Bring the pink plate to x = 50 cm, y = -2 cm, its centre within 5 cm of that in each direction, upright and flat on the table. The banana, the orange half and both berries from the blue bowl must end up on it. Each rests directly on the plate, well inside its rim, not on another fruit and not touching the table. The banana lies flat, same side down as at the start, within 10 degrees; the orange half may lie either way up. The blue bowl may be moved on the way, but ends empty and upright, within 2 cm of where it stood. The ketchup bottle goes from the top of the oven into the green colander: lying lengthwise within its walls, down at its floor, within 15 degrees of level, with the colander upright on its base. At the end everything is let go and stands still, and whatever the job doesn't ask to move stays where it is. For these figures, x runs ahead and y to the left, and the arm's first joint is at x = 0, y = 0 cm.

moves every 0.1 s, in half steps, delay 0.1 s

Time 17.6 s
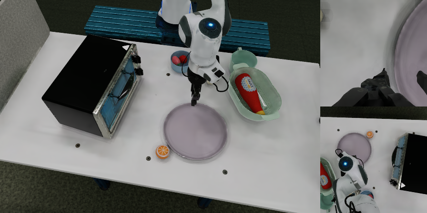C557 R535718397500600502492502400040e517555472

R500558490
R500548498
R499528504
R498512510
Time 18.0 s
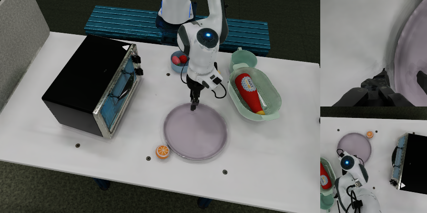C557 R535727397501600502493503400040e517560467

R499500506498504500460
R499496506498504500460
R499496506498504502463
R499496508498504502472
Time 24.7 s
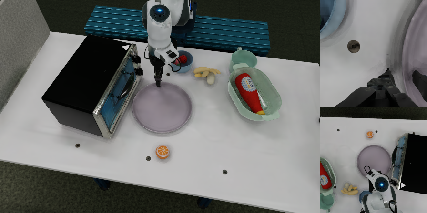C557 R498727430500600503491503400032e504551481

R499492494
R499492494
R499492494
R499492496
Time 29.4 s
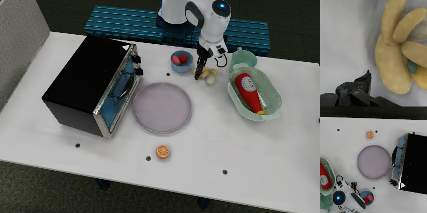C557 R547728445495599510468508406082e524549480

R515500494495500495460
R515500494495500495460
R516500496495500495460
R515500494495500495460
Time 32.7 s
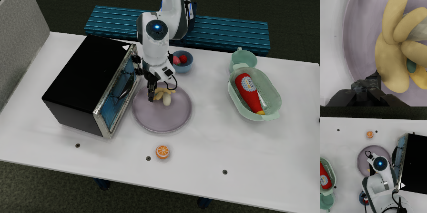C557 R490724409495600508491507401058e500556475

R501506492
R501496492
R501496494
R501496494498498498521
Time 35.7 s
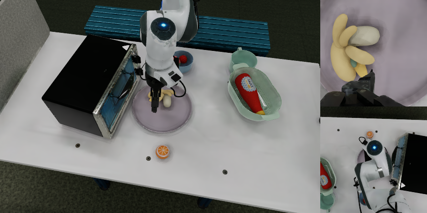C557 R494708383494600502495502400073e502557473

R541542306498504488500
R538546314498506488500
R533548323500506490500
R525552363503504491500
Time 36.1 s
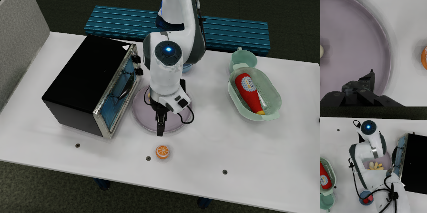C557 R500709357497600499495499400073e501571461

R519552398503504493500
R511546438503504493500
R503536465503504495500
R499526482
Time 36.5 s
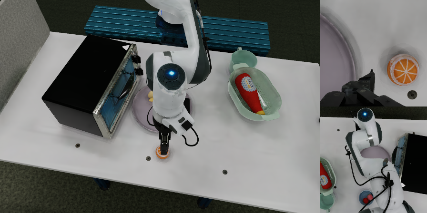C557 R503713343498600499494499400073e503584452

R498518490
R501516494
R503516495
R504516497
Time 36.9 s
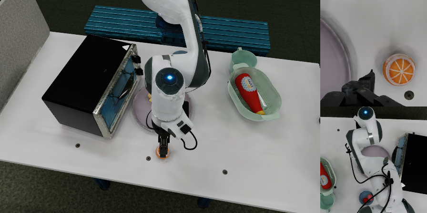C557 R502714342499600499494499400073e502587451

R502512498
R500508498
hold
hold
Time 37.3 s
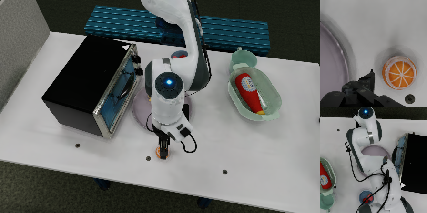C557 R503716341500600501493500400073e503589450

R498496502
R500496502
R501498504
R501498504
R501498504
R501498504
R501498504
R501498504
R495512497
R488526490
R487550482
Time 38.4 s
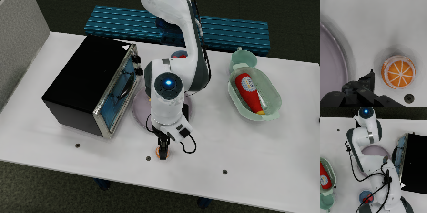C557 R502716341500600501493501400073e503590449

R490572471
R494572477
R500564484
R499540496
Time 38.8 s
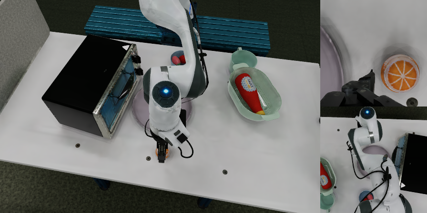C557 R501724341500600502493502400073e503595448

R498520502
R497508496494498501460
R495504495494498501460
R495502495494500501460
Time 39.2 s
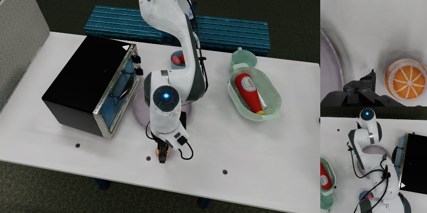C557 R502728342501600503493503400066e503598447

R495500493494500501460
R493500495494500501460
R493500495494500501460
R493500497496500501460
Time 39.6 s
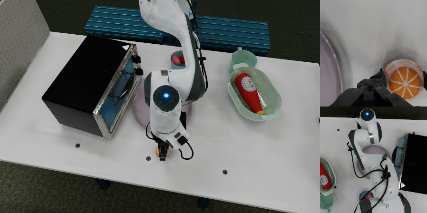C557 R502728341501600502493502400047e503597447

R494500501496500503460
R496500501
hold
hold
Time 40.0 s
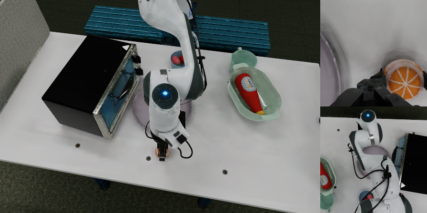C557 R502728341501600500494500400047e502596448

hold
hold
hold
hold
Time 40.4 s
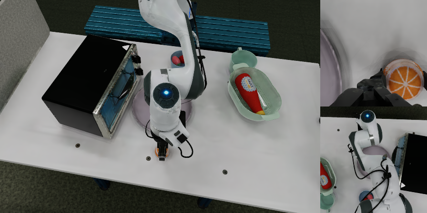C557 R501728342500600500494500400047e502596448

hold
hold
R502486498
R502472500
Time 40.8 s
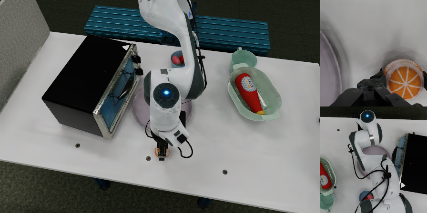C557 R501728342500600500493500400047e502596448

R506444525500502500490
R510420553502506498490
R520416604502514498490
R526418644502522498490
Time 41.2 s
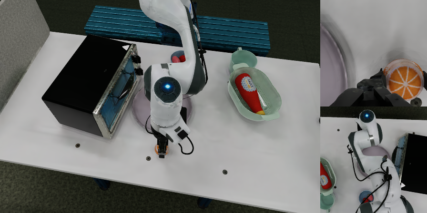C557 R501722343499600499491499400047e502589450

R532440679502528498490
R537458701504532497490
R536498679503530495490
R531528647501528496490
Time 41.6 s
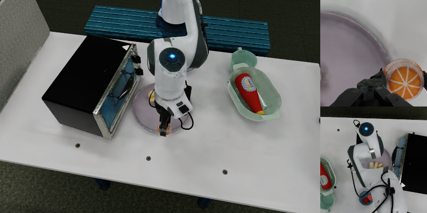C557 R504714360498600499480499402047e502572460

R522552592499522496490
R514564550499514496490
R507554521499508496490
R503544506
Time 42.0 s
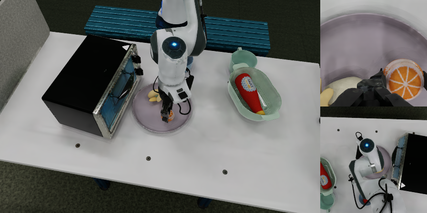C557 R508721380500600501469501405047e503564465

R504528497
R504518497
R506510497
R503506495
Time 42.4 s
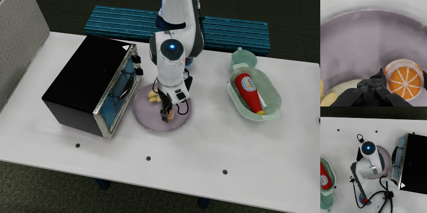C557 R508725382501600501468501405047e502565464

R503504493498500502526
R501502492498500502526
R500502490498500502526
R498500490498500502520
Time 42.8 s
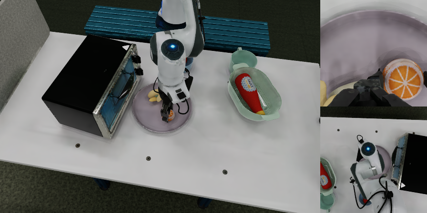C557 R509726383501600501467501405057e502565464

R498500488498498502511
R498500490
R499500492
R499498492
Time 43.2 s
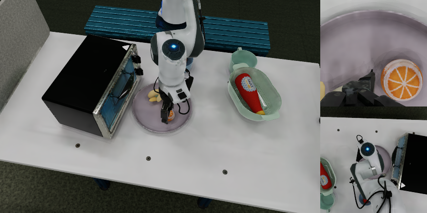C557 R509726383500600500468500405073e503566464

R499498494
R497500494
hold
hold
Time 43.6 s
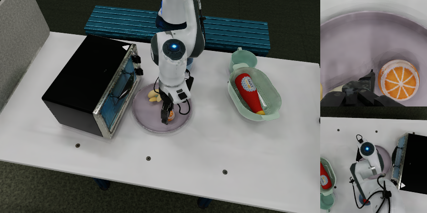C557 R508725381500600500468499405073e503566464

hold
R502502502
R502502502
R502504502
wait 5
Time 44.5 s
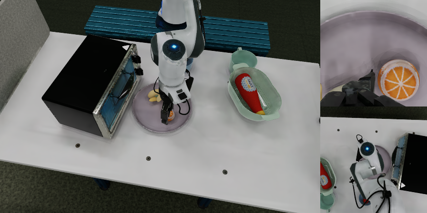C557 R508726382500600500468500405073e503566464

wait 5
R500484502
R500468502
R504442514
R506418527500502500500
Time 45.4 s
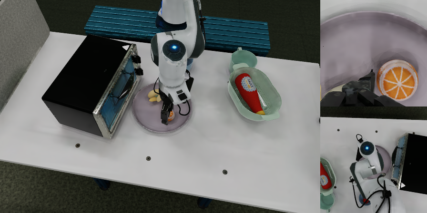C557 R508725381499600500468500405073e503565464

R516412578500524502475
R526418630499546504475
R536434679502582510478
R541448700500606514487
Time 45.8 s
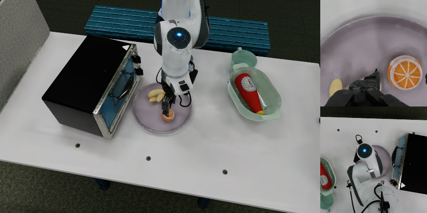C557 R510716388497600501456500410057e507558471

R532460655498586512500
R532468653498594514500
R531474659498610514500
R536480681502628516500
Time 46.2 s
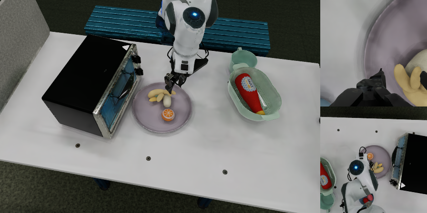C557 R516712411490599507420496440048e515548483

R540482696508636515500
R539482702512638514500
R537482703516638512500
R533486691513616508500
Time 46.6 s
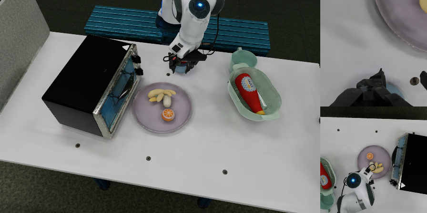C557 R522712434490598518401491494048e520543491

R530490680509592507500
R521496638505560505500
R516500603501536504500
R509500557496520503500
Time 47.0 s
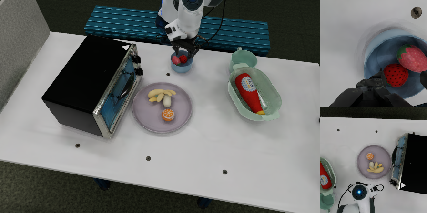C557 R528712461499595530411485543048e523539501

R504500528494512501500
R502500512492508499500
R503500508492508499500
R501500508494506499500
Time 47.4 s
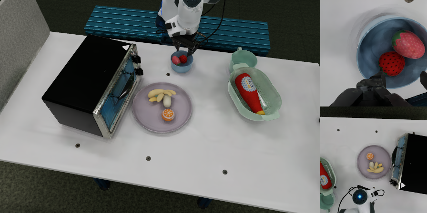C557 R528712466499595531413484546048e524538504

R501498508494506499500
R501498506494504501500
R501498504
hold
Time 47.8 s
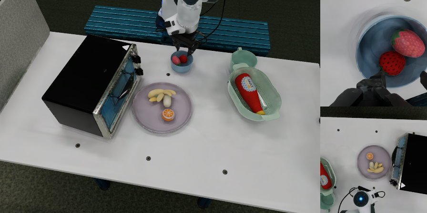C557 R528712466500596529414485549048e525538506

hold
hold
hold
hold
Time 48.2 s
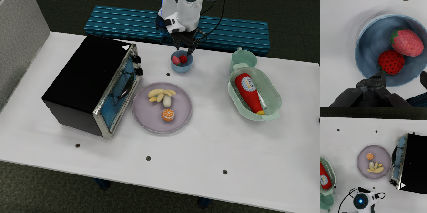C557 R528712467500596528414485549048e525538508

hold
R503512495499500496500
R507524491497502494500
R507542491497502492500
R505558493498500490500
R502560500501498492500
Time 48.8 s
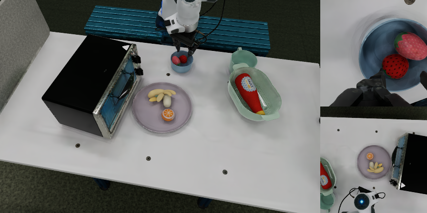C557 R529714465501597525415488551048e525538505

R501556504503498493500
R498550502
R498546498
R495542497
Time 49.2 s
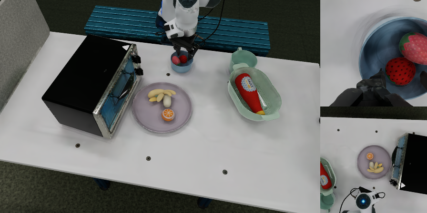C557 R530721466503597524415490552048e523541497

R495538495
R493530497
R493522497
R493516497
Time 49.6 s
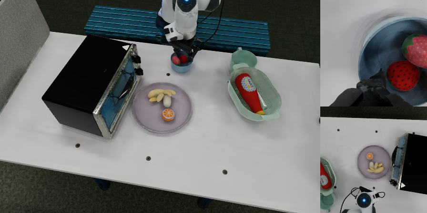C557 R530724466504597525415490552048e522543491

R493512497
R493510497502496498460
R493510497502496500460
R493508497502498500460
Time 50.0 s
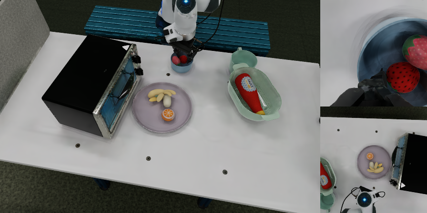C557 R530725466504597525415490552041e521544490

R496506499500498500464
R498504500500500500465
R498504500500500500465
R498504500500500500465
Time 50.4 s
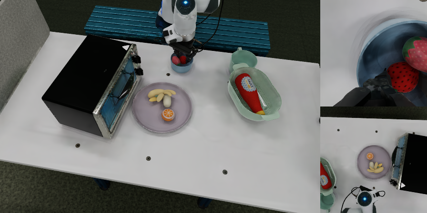C557 R529726466504597525414490551036e521544490

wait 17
R498488500
R498474500
R498436500
R498398502
R495374483
R492364463498498500490
R485384417494488501490
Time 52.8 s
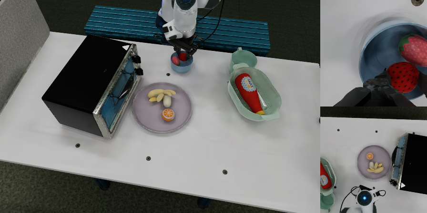C557 R528717463504596526414490550036e523540499

R480408384492480501490
R470438359492466501490
R465462350492458501490
R456478347494452499490
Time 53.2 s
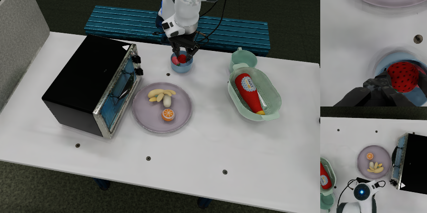C557 R525704444500598518409493540036e523538507

R448490346495448497490
R434494348495448497490
R422492350495448497490
R409492356493446495490
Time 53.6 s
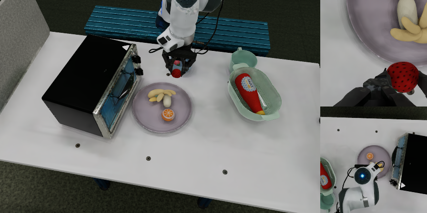C557 R516702419496599510401495515036e519541495

R402490361493446495490
R397508360493446493490
R397526356493446493490
R418568375495454493490
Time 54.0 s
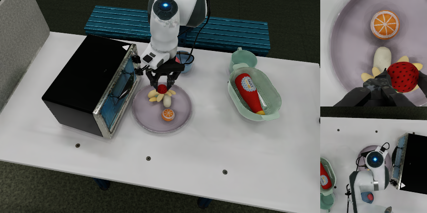C557 R499702398497600503401497487036e512548484

R439604392495464493490
R472612423497476494490
R494602448497486496490
R509566468498492498490
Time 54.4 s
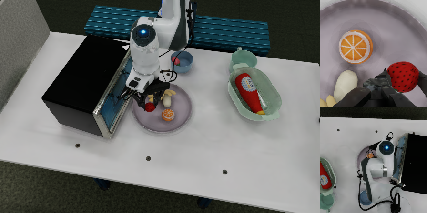C557 R488715387499600501404499471036e504558471

R513532478498496498490
R512500486
R513488492
R514488498
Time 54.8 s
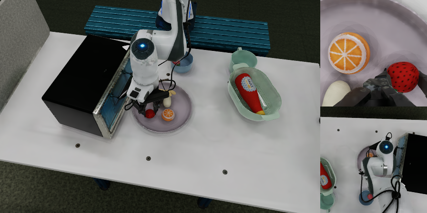C557 R488726385500600502405501469036e501565465

R514488500
R514488500496498501521
R514488500496498501521
R514486500498498500521
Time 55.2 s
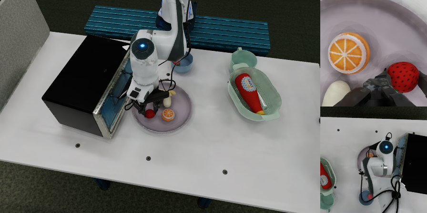C557 R488726385500600501405500469039e501565465

R514486500498498500514
R512482496498498500506
R512480496
R512480498
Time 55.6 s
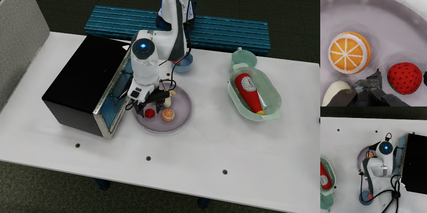C557 R488727385500600501405500468056e501565465

R510482500
R507486503
R503492506
R499498506
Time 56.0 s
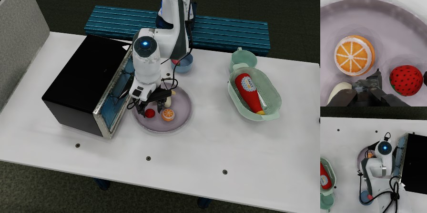C557 R490725384500600500406500467056e501564466

R499500504
R498502502
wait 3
R498486502
R498470502
R506430511500506500500
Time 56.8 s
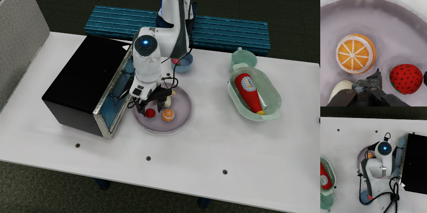C557 R490724385500600500406500467056e502563467

R515396520500508498500
R550394561494538499494
R582404599488568498494
R601440628484594500500
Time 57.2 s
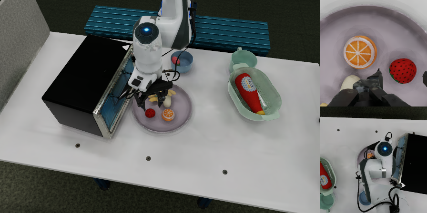C557 R492712387499600499403499476052e505556473

R584468611484580502500
R577484604484584504500
R555490579484572504500
R544494574485574506500
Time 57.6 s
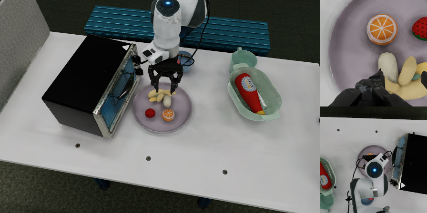C557 R505708403496600494402497518050e514546486

R539494571485570508500
R551496595482594513500
R556498625482616517500
R560498655481638521500e531472580
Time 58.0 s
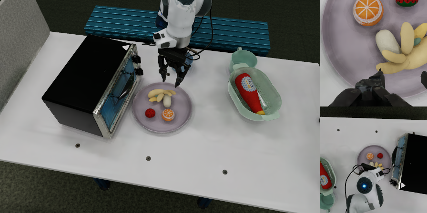C557 R511708415488599492415493552050e519542493

R557500684482662527500e529472585
R551502715483682533500e529474585
R540506737489678534500e527476585
R530510750492672538500e525478583
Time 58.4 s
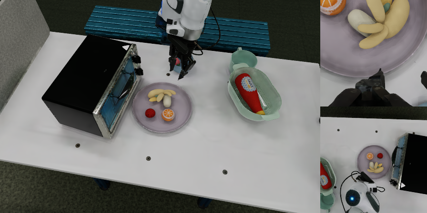C557 R517710429479598497445491583050e522540498

R520512724491642534500e520482566
R513516688492610530500e516488548
R505510635493576523500e510492537
R498504579494544515500
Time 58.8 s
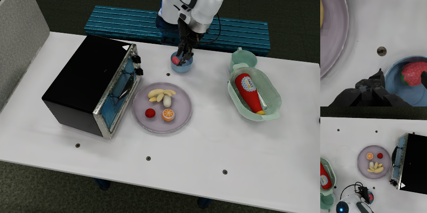C557 R521713455470595511499488599050e525539504

R496496527495520507500
R494492501495508505500
R495492495497504505500
R495494495
